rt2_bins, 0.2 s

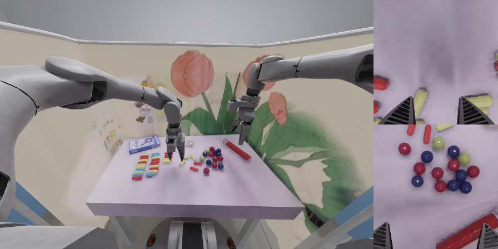R 431 -245 205, 0 8 -100, 100 0 0, 119. L 385 98 65, 7 0 -100, 10 100 1, 60. Base. Camera -122 25 579, 88 2 -48, 3 -100 1

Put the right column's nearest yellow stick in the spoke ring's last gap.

0 128 128 128 128 128 128 2 140 168 128 128 128 151 128 128 128 128
